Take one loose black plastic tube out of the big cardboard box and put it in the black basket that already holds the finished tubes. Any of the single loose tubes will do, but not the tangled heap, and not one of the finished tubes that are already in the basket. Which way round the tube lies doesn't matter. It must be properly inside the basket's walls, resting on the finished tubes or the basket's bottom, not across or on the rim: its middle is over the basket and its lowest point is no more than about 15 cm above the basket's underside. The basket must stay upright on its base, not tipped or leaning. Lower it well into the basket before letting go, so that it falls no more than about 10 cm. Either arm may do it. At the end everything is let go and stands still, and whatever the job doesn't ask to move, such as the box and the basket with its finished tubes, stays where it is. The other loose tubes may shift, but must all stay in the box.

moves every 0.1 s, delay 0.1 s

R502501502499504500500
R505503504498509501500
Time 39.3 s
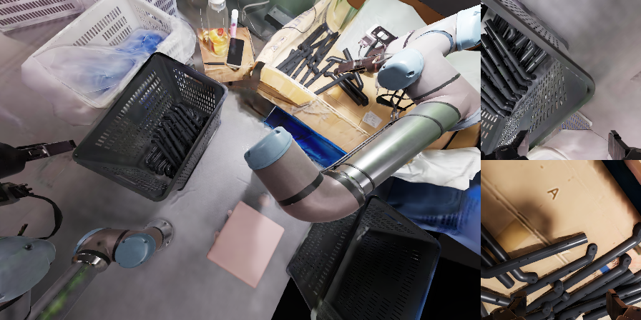C578 R617616368488588546403499476088 L378614279488587548403499477087

R511507510495520502487
R516511515492531503487
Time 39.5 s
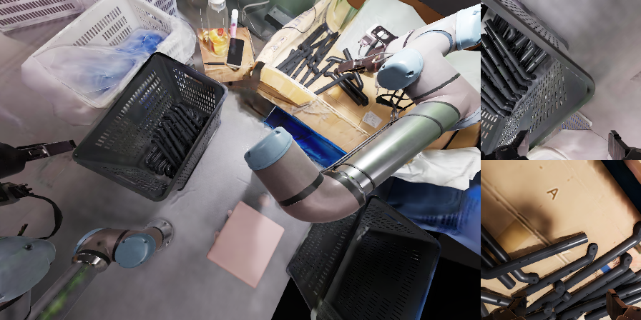C578 R618616369489588546402499479088 L378614279488587548403499477087

R521515519490540504477
R524517522488547505477
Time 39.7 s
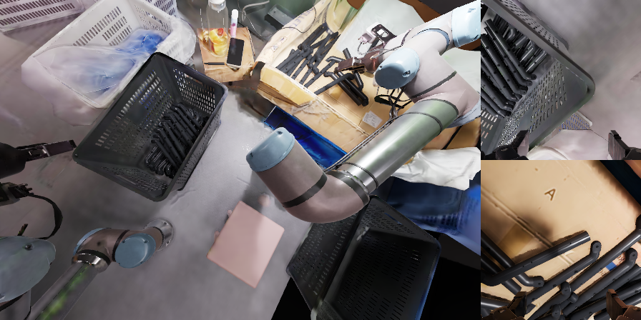C578 R619618370493590544400497490083 L378614279488587548403499477087

R525520523488550505475
R524523523487552505480
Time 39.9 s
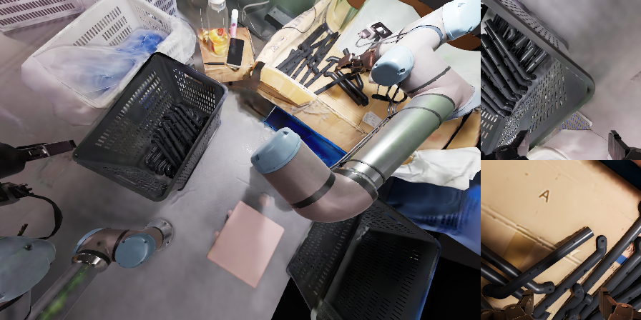C578 R622620373499592540401495509071 L378614279488587548403499477087

R521527520487553504480
R519530518487554504484
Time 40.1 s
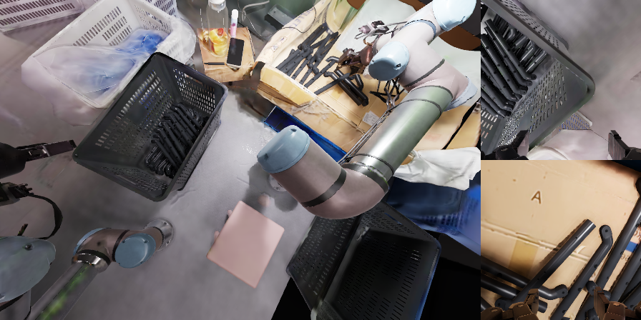C578 R625623375505594534405494531061 L378614279488587548403499477087

R515533513487553504490
R511535510487552504494
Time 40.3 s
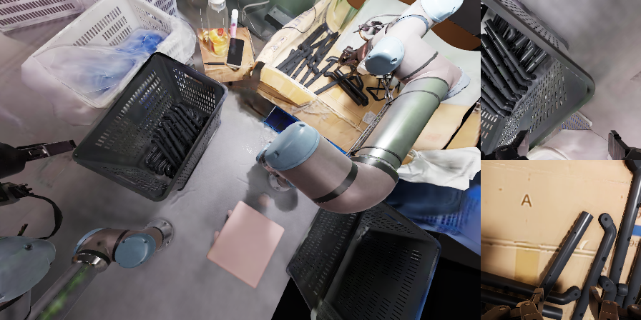C578 R627626377510596527414494551052 L378614279488587548403499477087

R508530507489543503500
R504525504491535503500
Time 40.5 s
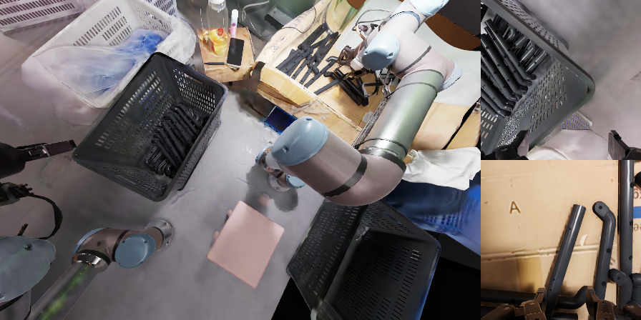C578 R629630379513597519428496569048 L378614279488587548403499477087

R502517502494523502500
R501510501497514501500
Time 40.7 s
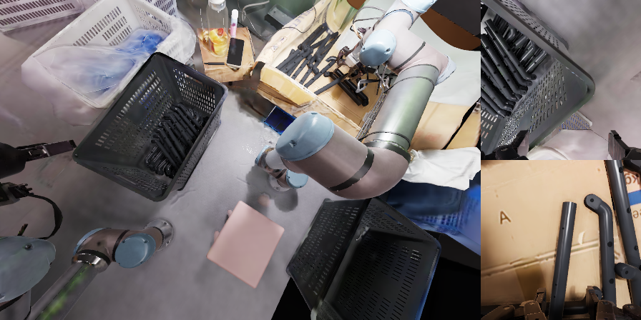C578 R629634379514598513440498580048 L378614279488587548403499477087

R501506500498508500500
R500503500499504500500
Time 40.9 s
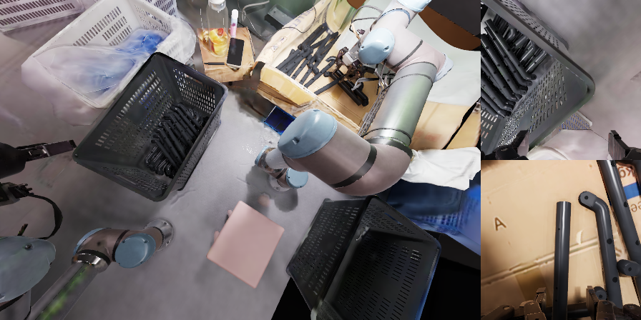C578 R629635379514598510445499584048 L378614279488587548403499477087

hold
hold
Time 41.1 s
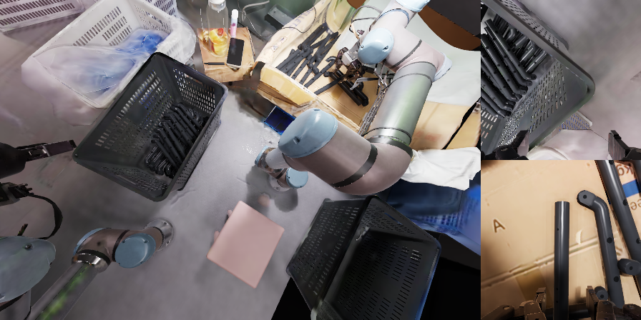C578 R630636379515598509447500585048 L378614279488587548403499477087

hold
hold
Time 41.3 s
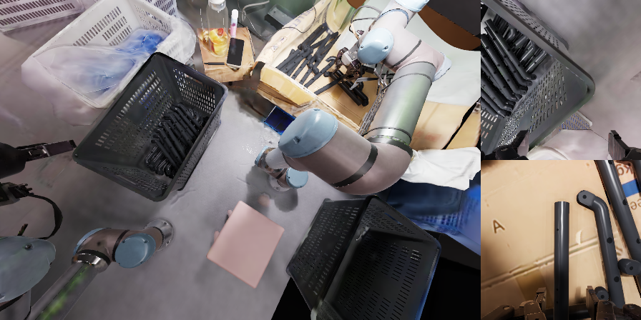C578 R629636379515598509448500585048 L378614279488587548403499477087

R501504500
R503508500
R505519499
R507530499
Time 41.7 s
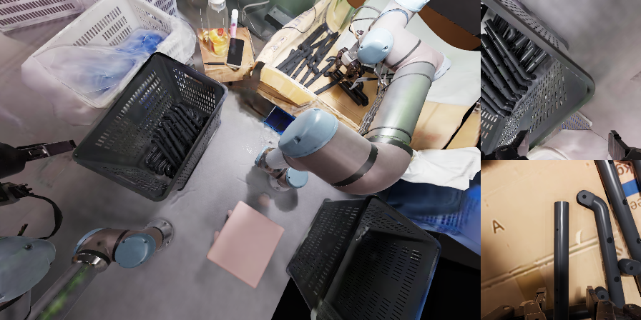C578 R630636379515598509448500585048 L378614279488587548403499477087

R508535499
R507537500
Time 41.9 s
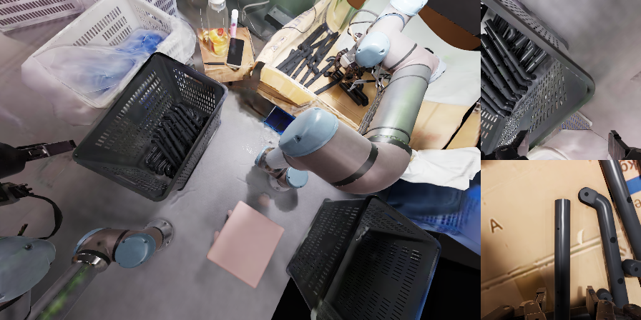C578 R630639379515598509448500585048 L378614279488587548403499477087

R506533501
R505528501
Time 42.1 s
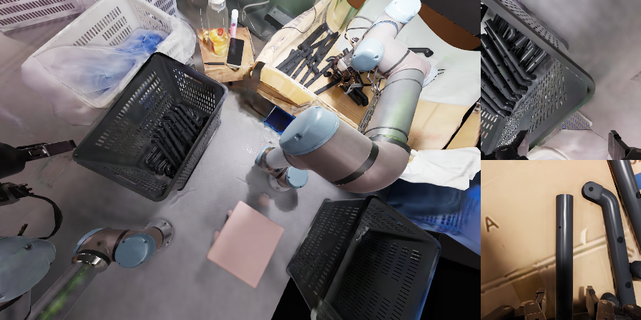C578 R631644379515598509448500585048 L378614279488587548403499477087

R504521501
R503516501
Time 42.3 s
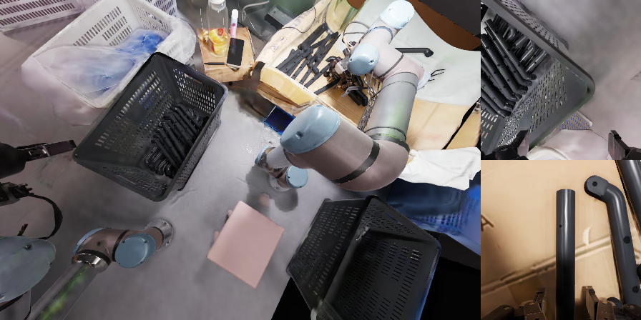C578 R632647379515598509448500585048 L378614279488587548403499477087

R502511500500499501460
R501508500500499501460
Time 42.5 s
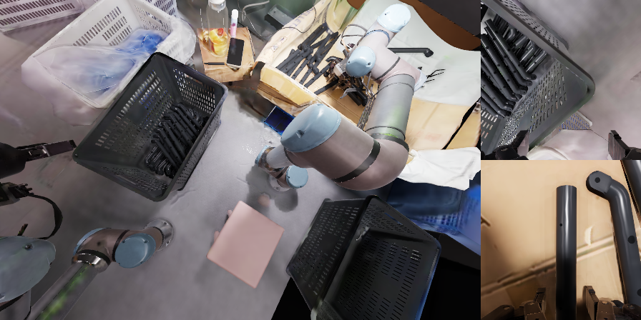C578 R632649379515598509448500585048 L378614279488587548403499477087

R501505500500499501460
R500503500
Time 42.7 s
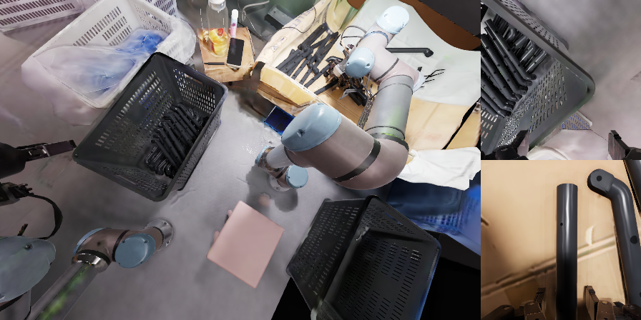C578 R632650380514599509447500585043 L378614279488587548403499477087

R500502500500500500462
R500502500500500500476
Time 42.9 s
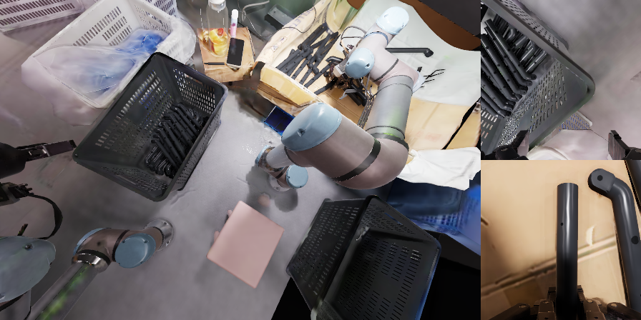C578 R632650380514599509447500585023 L378614279488587548403499477087

R500498500500500500478
R500495500500500500478
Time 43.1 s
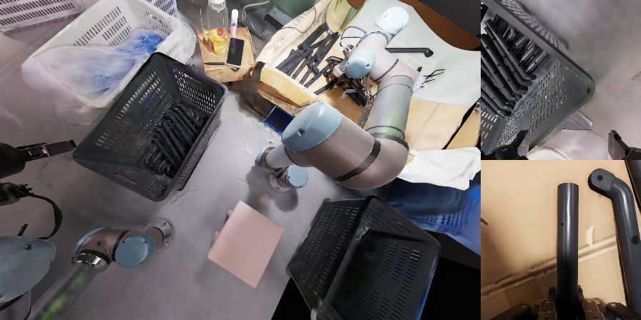C578 R632650380514599509447500585023 L378614279488587548403499477087

R500483500500500500478
R500470500
R500454500
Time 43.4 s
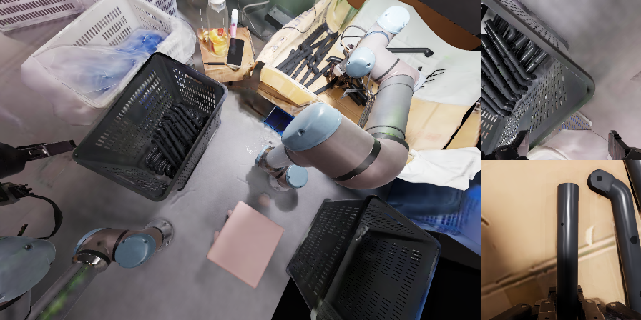C578 R632649380514599509447500585023 L378614279488587548403499477087

R500442500
R500445499
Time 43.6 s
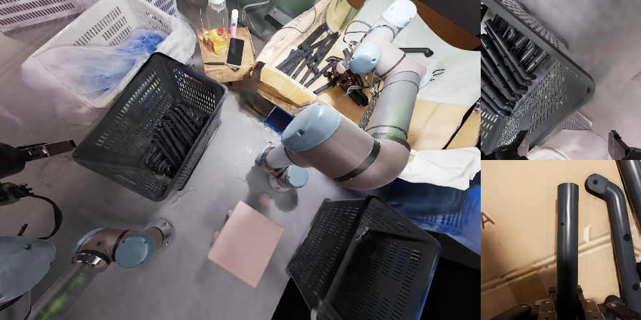C578 R632645380514599509447500585023 L378614279488587548403499477087

R500452499
R500466499
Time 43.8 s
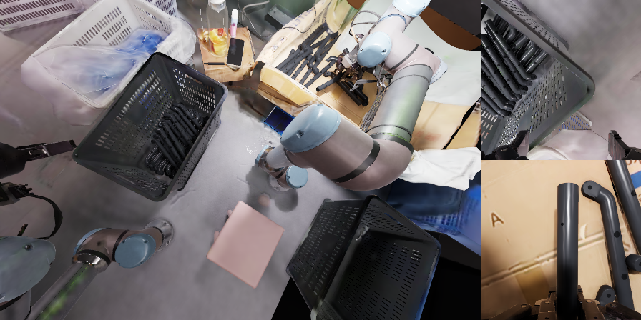C578 R632638380514599509447500585023 L378614279488587548403499477087

R500479499
R500488499
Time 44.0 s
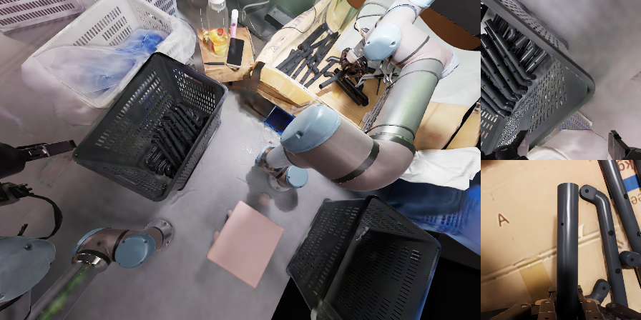C578 R632633380514599509447500585023 L378614279488587548403499477087

R500494500
R500496500
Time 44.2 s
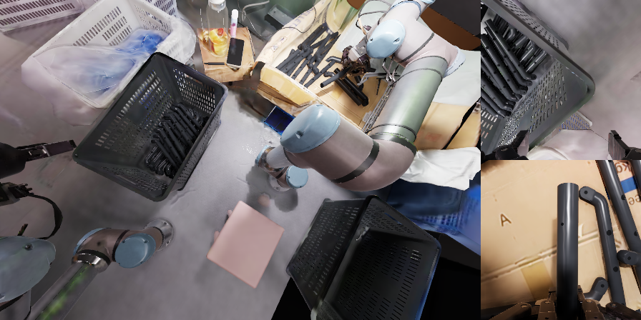C578 R632632380514599509447500585023 L378614279488587548403499477087

R500498500
hold
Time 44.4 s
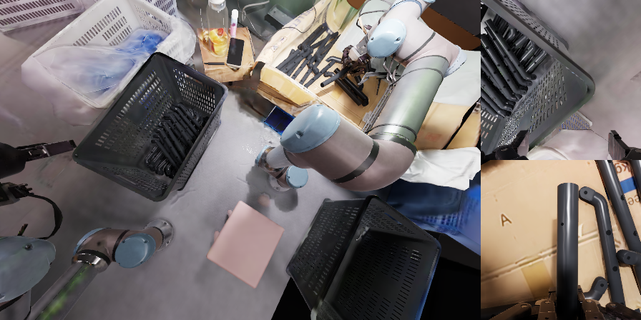C578 R632631380514599509447500585023 L378614279488587548403499477087

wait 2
R496490499
R493482497
R478461493
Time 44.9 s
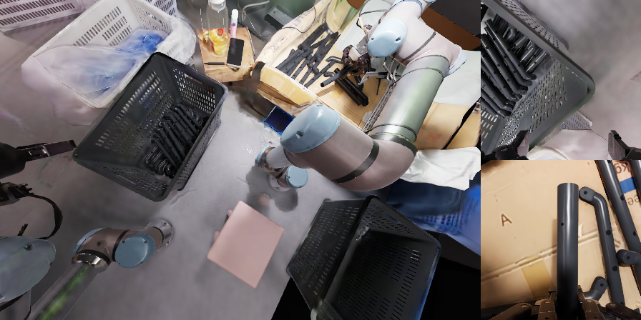C578 R632631380514599509447500585023 L378614279488587548403499477087

R465443490
R445434484
